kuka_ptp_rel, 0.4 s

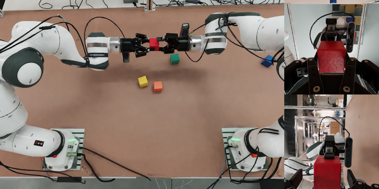R joints 16 25 12 -120 110 110 -60, 492 -25 256, 2 100 -1, 1 -1 -100, 88. L joints -10 30 -21 -115 -108 114 -31, 494 -7 250, -1 -100 0, 100 -1 0, 50. Camera -52 27 1031, 32 3 -95, -1 -100 -3

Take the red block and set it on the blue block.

R: PTP_REL {A1 0.15, A2 0.15, A3 -0.17, A4 0.12, A5 0.01, A6 -0.07, A7 -0.02}
L: GRIP(9.6)
